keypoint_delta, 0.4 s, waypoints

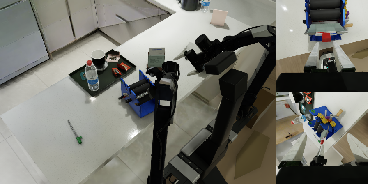R 220 897 953, -64 72 26, 65 69 -32, 97. L 74 946 829, -31 82 49, 84 0 54, 32. Camera 1148, 0 75 66, 100 0 0

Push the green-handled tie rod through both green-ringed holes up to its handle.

R500500500497497501503504498 L504490496504498505496498501
